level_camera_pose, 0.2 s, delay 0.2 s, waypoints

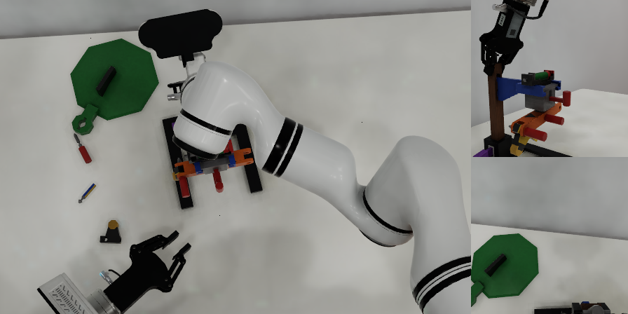R -57 835 375, -10 87 49, 98 0 20, 20. L -92 929 139, 68 24 69, 70 3 -71, 21. Camera 1038, 0 96 29, 100 0 0
R486709344490587549598500520020 L477732285568524569570503429021

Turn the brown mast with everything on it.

R490709345500587550600499501000 L477732285568524569570504429019
